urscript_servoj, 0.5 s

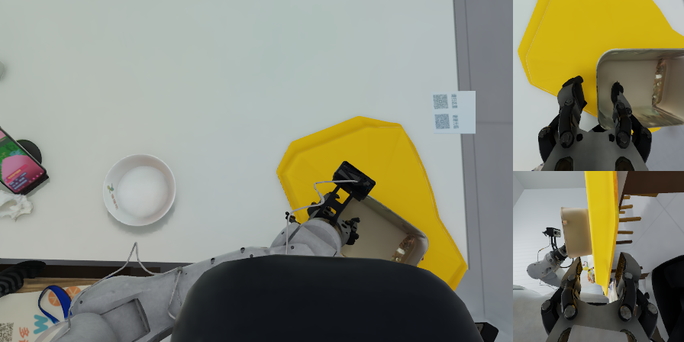R joints -136 -84 113 -80 28 -52 57, 107 -295 14, 92 37 -14, -13 -5 -99, 63. L joints 63 -89 -20 -96 73 36 -66, 287 -145 66, 38 -37 -85, -58 -81 9, 47. Camera 185 20 1040, 19 0 -98, 3 -100 0
servoj([-2.3809, -1.4680, 1.9680, -1.3945, 0.4859, -0.9094, 0.9879]) # right
rq_move(122) # right
servoj([1.1028, -1.5583, -0.3517, -1.6770, 1.2655, 0.6282, -1.1595]) # left
rq_move(156) # left

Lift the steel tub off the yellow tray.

servoj([-2.3137, -1.5249, 2.0215, -1.3699, 0.4815, -0.8967, 1.0755]) # right
rq_move(120) # right
servoj([1.1028, -1.5574, -0.3517, -1.6770, 1.2655, 0.6282, -1.1575]) # left
rq_move(157) # left
